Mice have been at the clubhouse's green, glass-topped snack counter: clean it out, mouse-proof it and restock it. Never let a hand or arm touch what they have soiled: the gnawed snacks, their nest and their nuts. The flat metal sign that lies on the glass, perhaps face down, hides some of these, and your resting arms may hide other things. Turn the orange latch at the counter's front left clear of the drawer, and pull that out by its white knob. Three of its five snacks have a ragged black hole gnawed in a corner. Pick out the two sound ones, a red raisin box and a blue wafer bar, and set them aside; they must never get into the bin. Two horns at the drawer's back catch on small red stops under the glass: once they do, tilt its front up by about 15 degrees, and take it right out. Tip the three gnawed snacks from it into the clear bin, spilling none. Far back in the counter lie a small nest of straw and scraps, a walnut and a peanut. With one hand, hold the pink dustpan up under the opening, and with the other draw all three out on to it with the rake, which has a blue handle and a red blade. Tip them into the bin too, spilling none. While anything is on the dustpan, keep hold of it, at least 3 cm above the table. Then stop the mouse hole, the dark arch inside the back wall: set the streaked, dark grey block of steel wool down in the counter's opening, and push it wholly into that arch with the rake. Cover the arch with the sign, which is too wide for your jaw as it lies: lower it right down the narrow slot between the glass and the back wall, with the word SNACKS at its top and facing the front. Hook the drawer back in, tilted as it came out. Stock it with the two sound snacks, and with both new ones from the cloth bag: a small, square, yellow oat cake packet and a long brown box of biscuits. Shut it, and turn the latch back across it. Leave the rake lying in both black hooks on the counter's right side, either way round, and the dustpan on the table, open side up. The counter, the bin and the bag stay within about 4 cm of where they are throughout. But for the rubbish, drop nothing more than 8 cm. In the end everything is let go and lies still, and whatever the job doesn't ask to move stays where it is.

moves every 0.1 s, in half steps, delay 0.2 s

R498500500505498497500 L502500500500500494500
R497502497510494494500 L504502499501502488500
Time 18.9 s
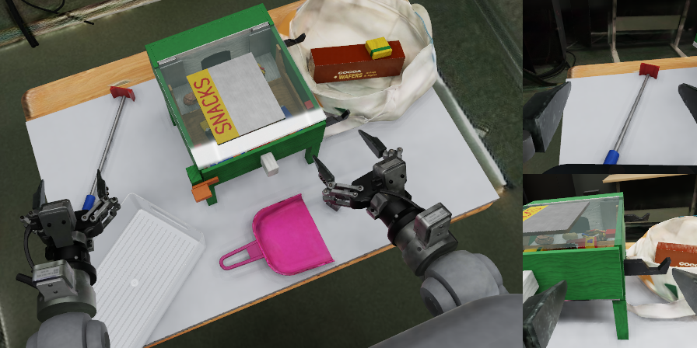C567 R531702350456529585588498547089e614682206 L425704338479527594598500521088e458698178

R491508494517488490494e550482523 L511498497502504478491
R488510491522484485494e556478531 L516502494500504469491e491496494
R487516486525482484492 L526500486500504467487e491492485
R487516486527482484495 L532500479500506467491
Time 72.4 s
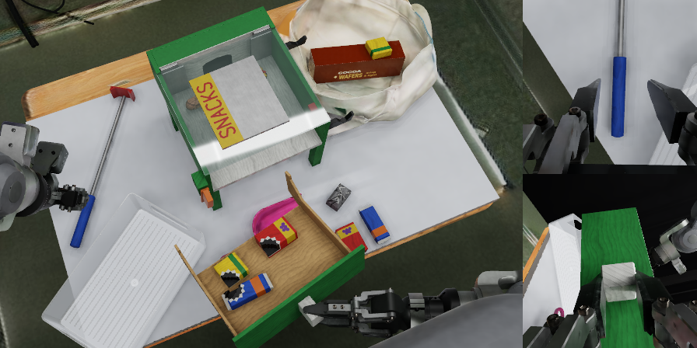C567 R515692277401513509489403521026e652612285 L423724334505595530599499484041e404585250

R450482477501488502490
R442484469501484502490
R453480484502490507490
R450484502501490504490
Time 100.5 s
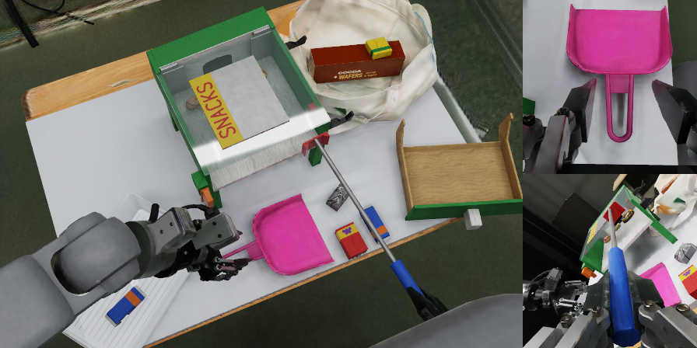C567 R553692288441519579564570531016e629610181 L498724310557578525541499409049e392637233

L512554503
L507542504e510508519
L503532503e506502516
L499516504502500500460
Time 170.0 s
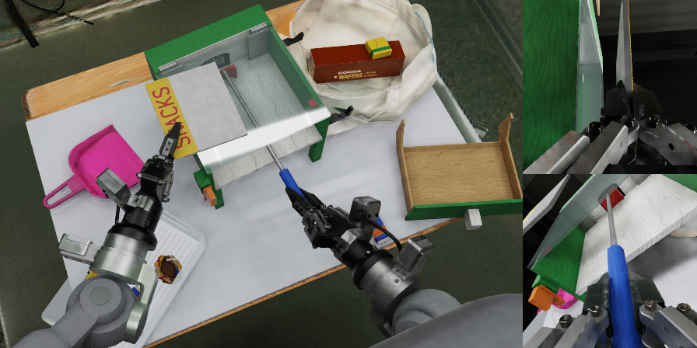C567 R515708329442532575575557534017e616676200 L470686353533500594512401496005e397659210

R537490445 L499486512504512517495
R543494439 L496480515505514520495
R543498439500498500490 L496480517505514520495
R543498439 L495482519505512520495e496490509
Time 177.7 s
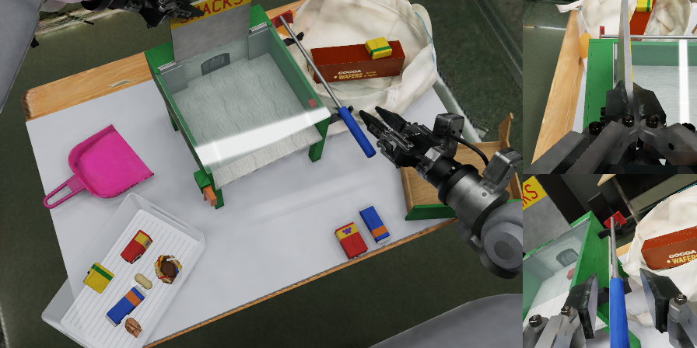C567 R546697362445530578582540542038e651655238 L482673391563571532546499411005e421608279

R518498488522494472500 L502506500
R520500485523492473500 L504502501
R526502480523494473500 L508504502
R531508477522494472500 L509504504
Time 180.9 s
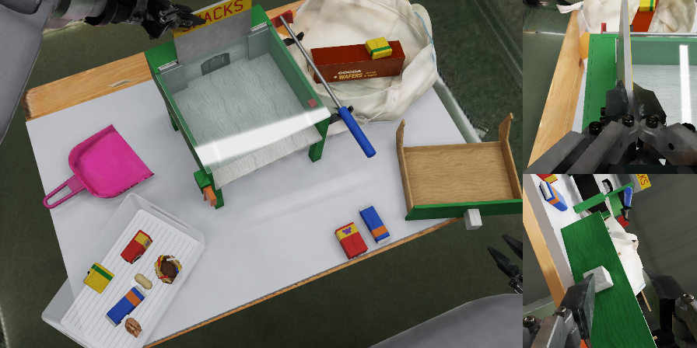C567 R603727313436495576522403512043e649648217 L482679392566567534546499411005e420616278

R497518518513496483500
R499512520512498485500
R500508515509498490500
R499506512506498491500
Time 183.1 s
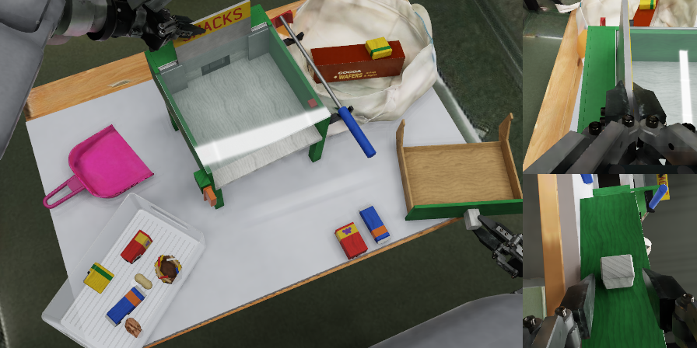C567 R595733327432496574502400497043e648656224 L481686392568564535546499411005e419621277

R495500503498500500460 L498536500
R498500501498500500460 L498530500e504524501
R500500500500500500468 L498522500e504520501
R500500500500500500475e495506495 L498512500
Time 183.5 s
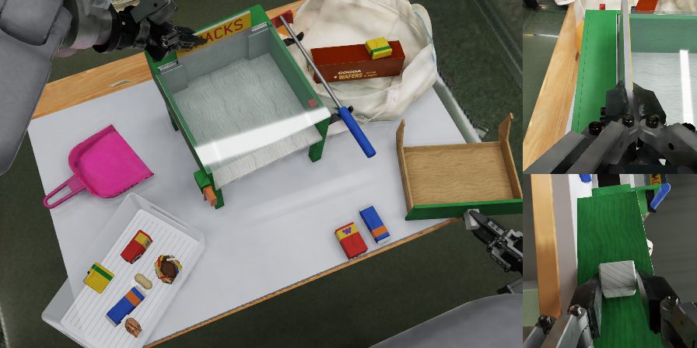C567 R594733328432497574502400497026e647657224 L481692392568565535546500411005e419625277

R500498500500500500475 L498508500
R501498502500500500475 L498506500
R502494500 L498506500
R502490500 L498506500
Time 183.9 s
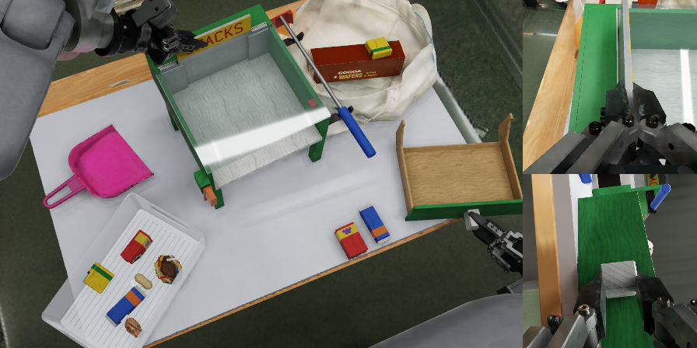C567 R594733328432497573502400497026e647656223 L481693392568564535546499411005e420627277

R501468496 L498504500
R503450497
R502434490504500501490
R502426484507500504490
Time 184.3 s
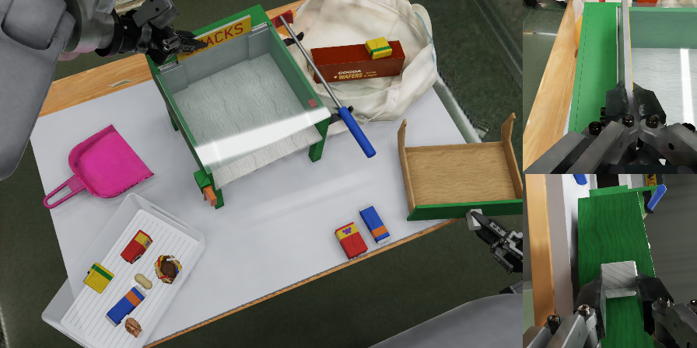C567 R594728327432497574502400498026e648653222 L481693392568564535546499411005e420627277

R499448487505498503490
R494450484507498504490
R490438475513498505490
R490438473513498505490
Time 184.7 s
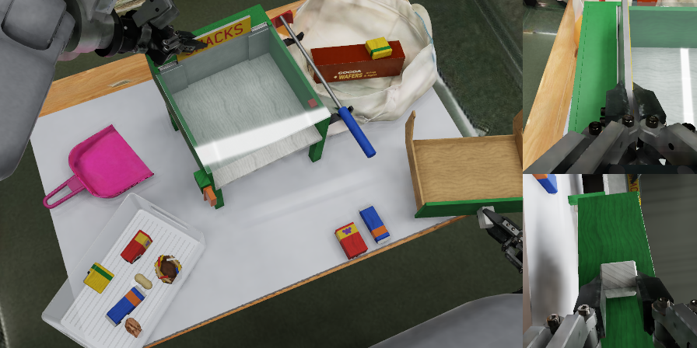C567 R594717324432492573504400494026e650645218 L481694392568565535546499411005e420627277

R483446469507498504490
R472446464507496504490
R471448461507494506490
R467454460503494505490
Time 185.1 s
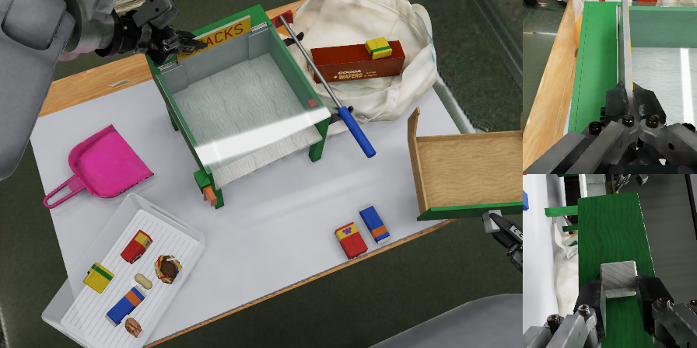C567 R590706317431485571507401487026e650640214 L481694392568565535546499411005e420627277

R461458459501494502490
R459460458501492502490
R455466459498492501490
R451468458496492501490e494466476
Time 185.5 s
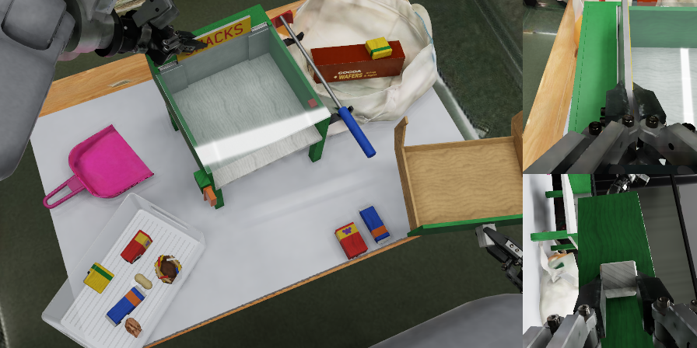C567 R583698309428483567510402486026e650633209 L481694392568565535546499411005e420627277

R451472458496492499490e493470478
R450474462496490499490
R444478461494488499490
R445480463492490500490
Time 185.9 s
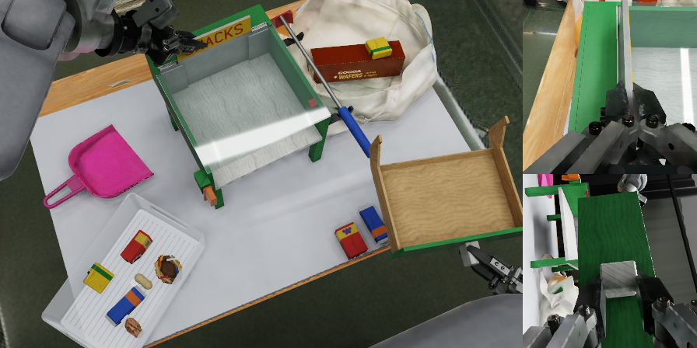C567 R573694300423486563510401490026e649626206 L481694392568565535546499411005e420627277

R443482465490490499490
R437486465488488497490
R440486468490488498490
R435486471488488497490
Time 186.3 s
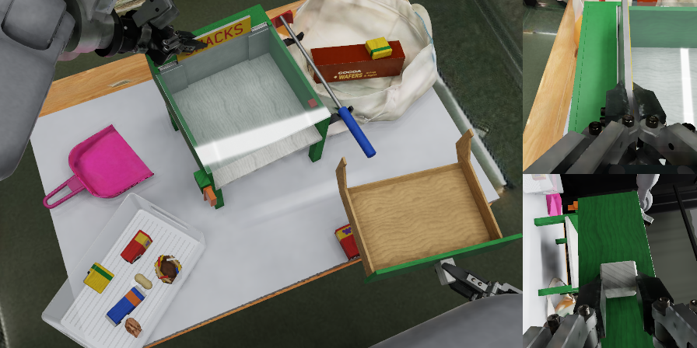C567 R562692293419492558508400498026e649620205 L481694392568565535546499411005e420627277

R431492472485488494490
R436488475486488497490e513476528
R436492486485486496490e519482538
R426498491479484493490
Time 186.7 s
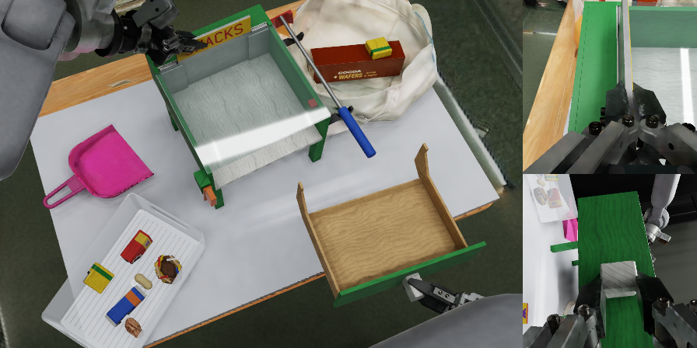C567 R549691288414501552503400507026e650616208 L481694392568565535546499411005e420627277

R439492497485488494490
R445492515487488493490
R445502529482490489490
R452492525489490493490
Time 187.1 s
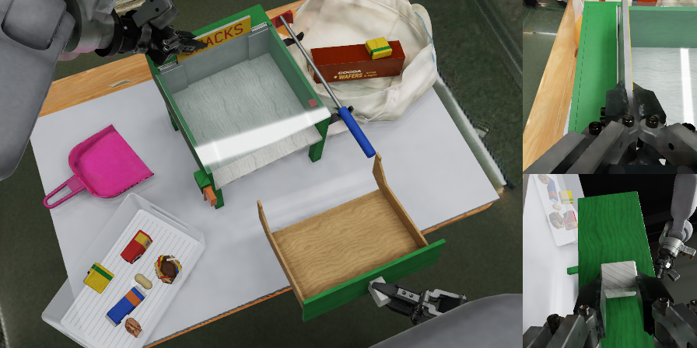C567 R538694288411515544495403522026e654615215 L481694392568565535546499411005e420627277

R464490526493492496490e516512550
R476496531493494496490
R478494529497494495490 Le499510498
R482494520 Le499510498
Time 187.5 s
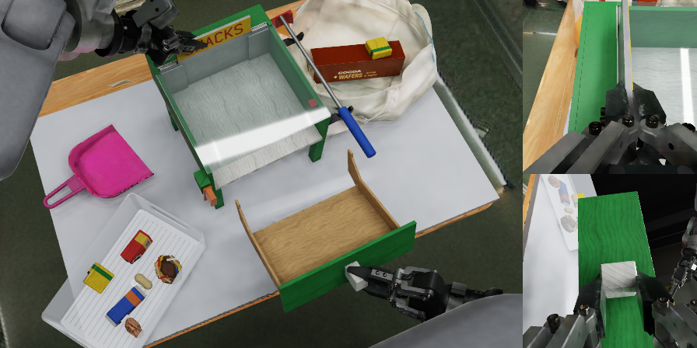C567 R531695294410523538489405530026e657618223 L481694392568565535546499411005e420627277

R485492517
R486494515
R488496514
R491498512
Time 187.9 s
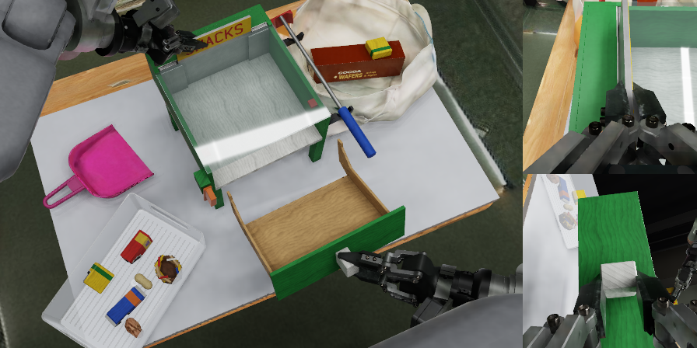C567 R529694298410524537487406530026e658620229 L481693392568565535546500411005e420628277

R491498510
R491498510
R491498510
R494498507
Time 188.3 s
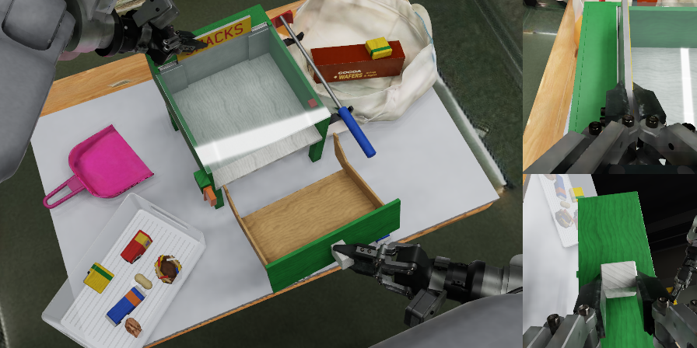C567 R527694301410524537487405530026e659622232 L481694392568565535546499411005e420628277

R496498501
hold
hold
hold
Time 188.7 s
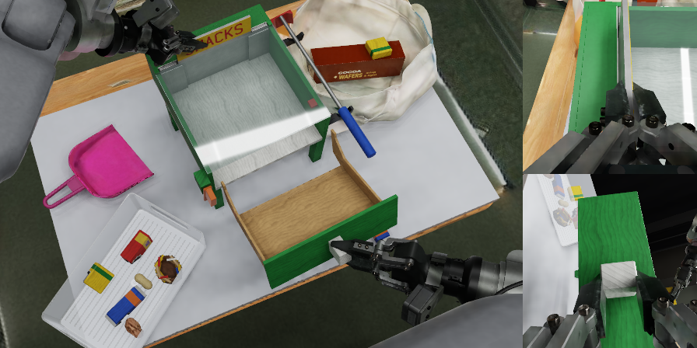C567 R527694302410524537487405530026e659623233 L481694392568565535546499411005e420628277

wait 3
L500500500500500498521
L500500500500500498521
R498498501498500500490 L500500500500500500518
R495500503 L501496502500500500507
R495498505 L496484499
R495500503 L490470498
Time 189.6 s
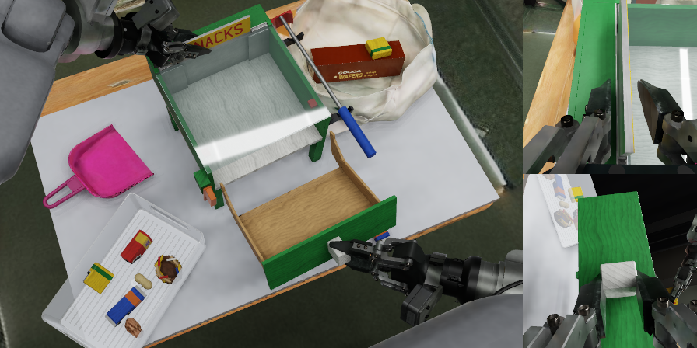C567 R526694302410525537487406531026e659623234 L481694391568565535546499411025e419628276

R497500503 L482448491502498500500
R497500503 L479434484502494500500
L487444486
R499502506 L493456469499490504500
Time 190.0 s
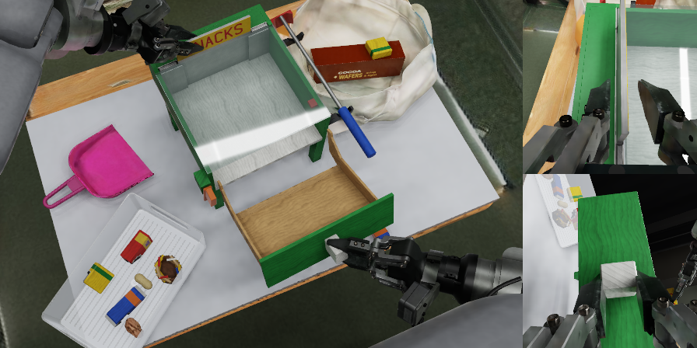C567 R525694302410524537487406531026e659624236 L476687389567565536549498413025e414624273

R498502510 L490460452494480507500
R498502508 L496462458497488503500
R496500507 L507476450499488504500
R496502509 L498490437495478505500
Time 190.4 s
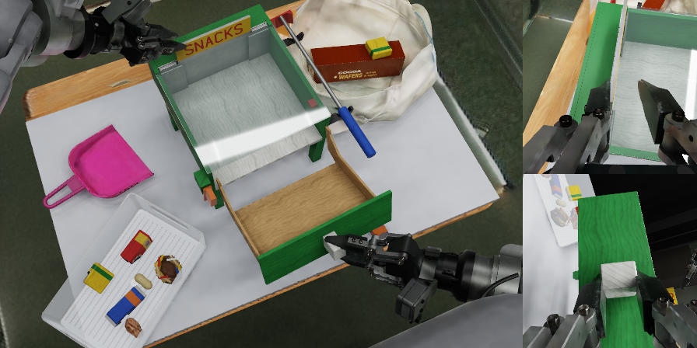C567 R525694304410524537487406531026e659624237 L472680384561568541558498419025e406620264

R496502509 L501488440495484503500
R498502510 L509492440495488503500
R498500510 L500500434495482505500
R498500510 L499502438495482503500e474476450
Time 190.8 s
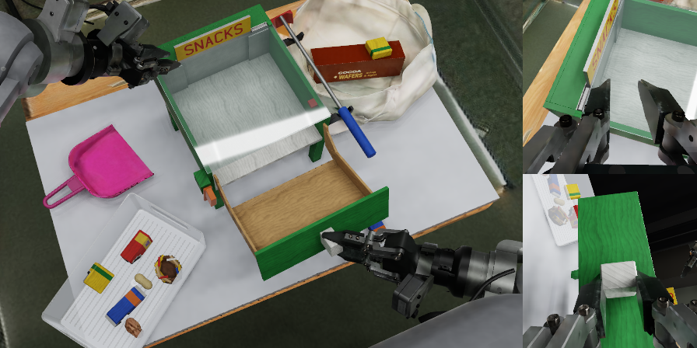C567 R524694305410524536487406531026e659625239 L470679372551572547570496429025e397618251

R496502509 L508506436493484502506e479470453
R496502509 L497512431494482507506
R498502508 L500510436495484505500
R499502506 L503512433493484504500e489458462
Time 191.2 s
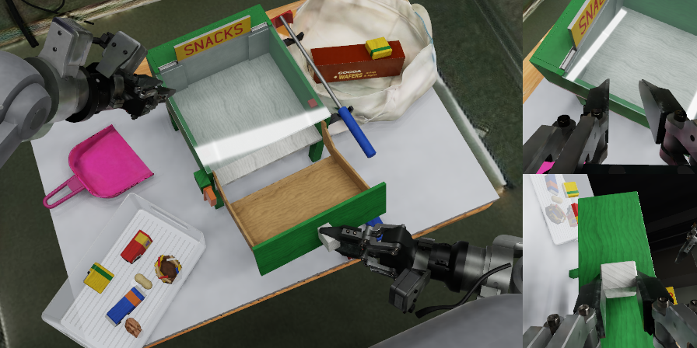C567 R523694307410524537487406531026e660626241 L467681359541576551581495442029e393615241

R499502504 L497512431493482504500
R501502504 L496514435495484505500
L500516436493482504500
L501514430493480504500e494474467
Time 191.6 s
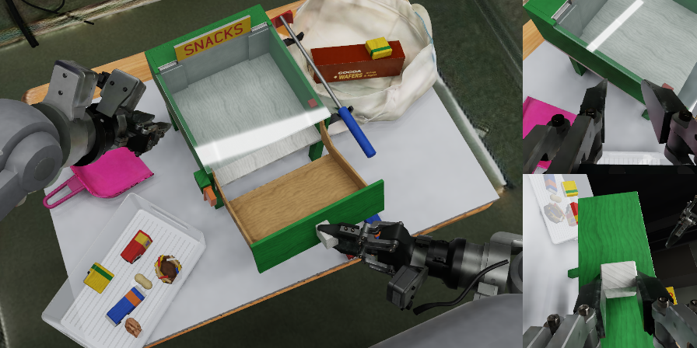C567 R523694308410524537487406531026e660627243 L465684346532580552589495454030e390610232

L500512436495484503500e497470470
L498512435495484505500
L495514431493478504500
L504510437493482502500
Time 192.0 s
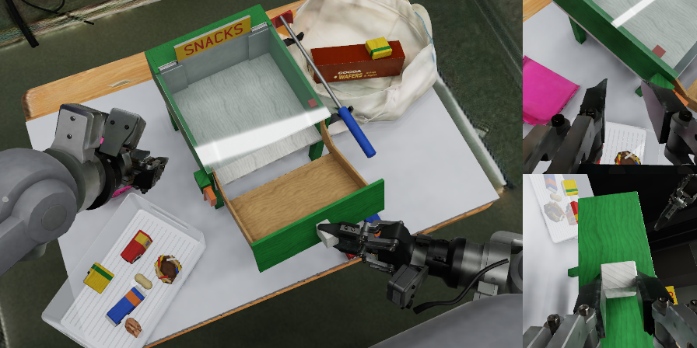C567 R523694308410525537487406531026e660627243 L463688334521583551595495469030e389606226

L502506443495484503500e502472484
L500500451497484503500e503466488
L499500456497486505500
L501500465497490503500
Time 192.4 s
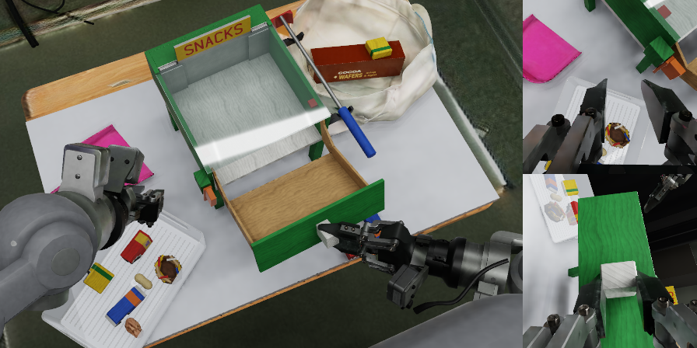C567 R523694308410525537487406531026e660627243 L463690322512586550598496483030e388604222

L502500476500494502500
L499498481500492502500
L501498482500492502500e504476501
L502496486500494502500e506474501
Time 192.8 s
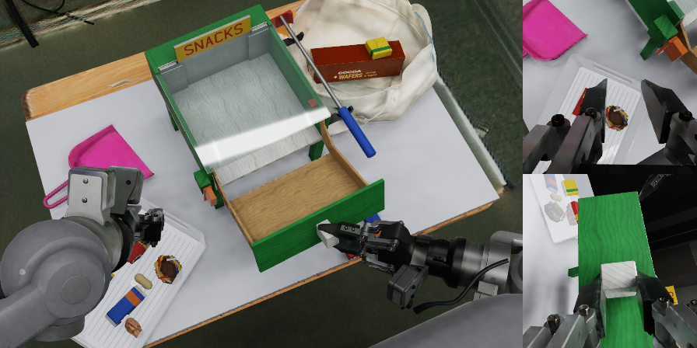C567 R523694308410525537487406531026e660627243 L462690316507587549599498490030e389601221

L500496485
L499496487500496502500
L498496485500492502500
L501496490
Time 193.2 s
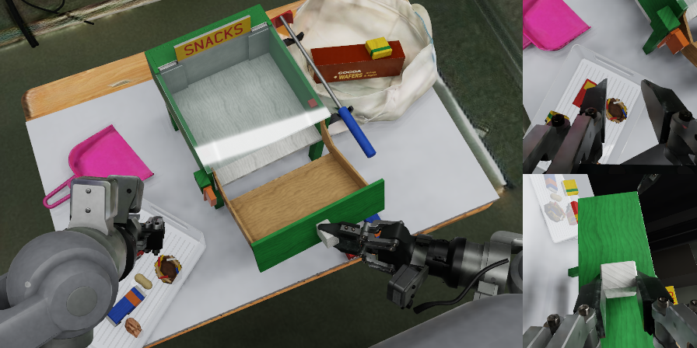C567 R523694308410525537487406531026e660627243 L462690313504587549600498494030e389599221

L503498495
Le503484503
Le503484503
hold
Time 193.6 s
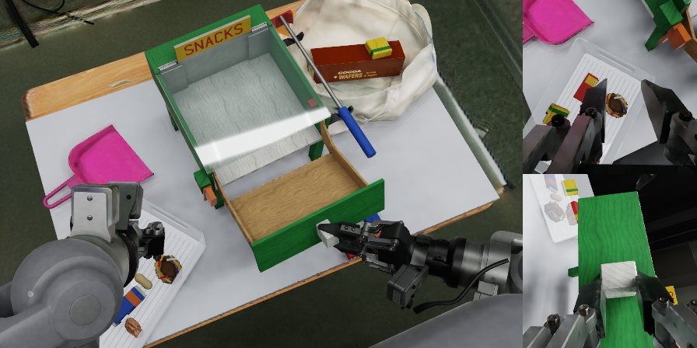C567 R523694308410525537487406531026e660627243 L462689311503587549600499496030e389598220

hold
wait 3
R498500501
R497500503
R494500509
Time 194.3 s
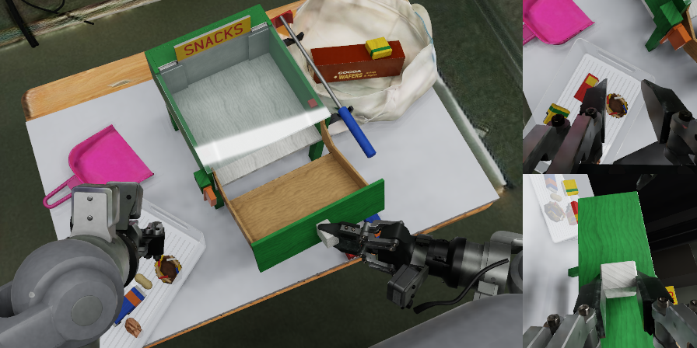C567 R523694308410524537487406531026e660627243 L462689311503587549600499496030e390597221

R492502514
R489502518
R489504520
R489502520
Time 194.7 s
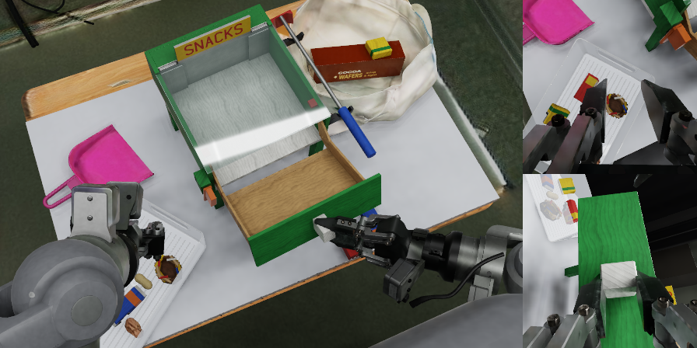C567 R521694311410524537487406531026e660628247 L462689311503587549600499496030e390597221

R489502520
R489502520
R489504518
R489506518502498500490
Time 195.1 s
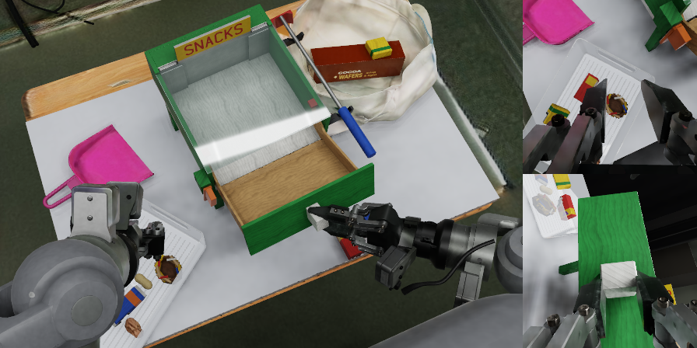C567 R519694315410524537487406531026e659629254 L462689311503587549600499496030e390597221

R492506516
R495514511507500504490
R497520505513500507490e491506541
R498530500513500507490e493532513
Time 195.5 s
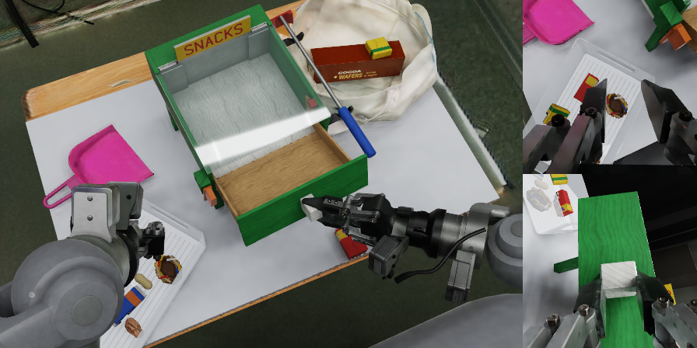C567 R517694319410521537489404527026e658630260 L462689311503587549600499496030e390597221

R498532501515500506490
R500528500514500508490
R500526500514500510490e485588424
R500526498514502510490e477594412
